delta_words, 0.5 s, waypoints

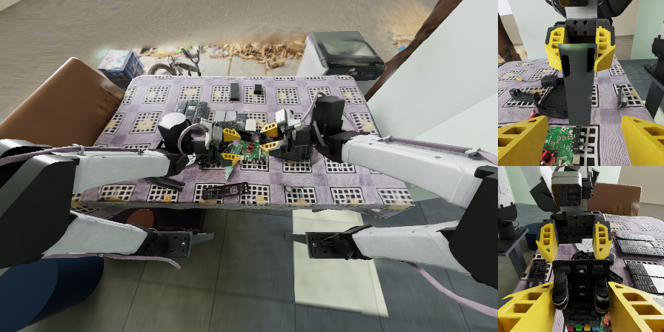R 43 365 256, -98 20 3, 1 -9 100, 41. L -42 393 249, 99 11 5, 4 7 -100, 66. Camera 555, -1 91 42, 100 1 0

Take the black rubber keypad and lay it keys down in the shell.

R left 13 up 19 near 5 tipnear 5 ccw 1 tipleft 9 close 5 L right 11 down 4 away 2 tipnear 5 cw 2 tipright 4 close 1
